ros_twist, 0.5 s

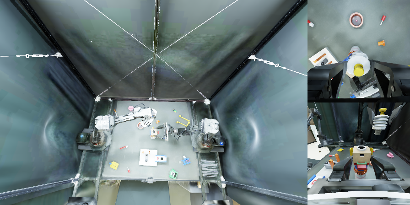R 45 -34 164, -6 100 1, 100 6 0, 52. L 95 22 267, 0 3 -100, 82 -58 -2, 40. Camera -196 16 1252, 43 -2 -90, 1 -100 3

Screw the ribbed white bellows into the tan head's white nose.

right_twist: {linear: {x: 0.000, y: 0.000, z: 0.000}, angular: {x: 0.00, y: 0.00, z: 0.00}}
right_gripper: {position: 0.040}
left_twist: {linear: {x: -0.048, y: -0.034, z: -0.020}, angular: {x: 0.00, y: 0.01, z: 0.10}}
left_gripper: {position: 0.029}
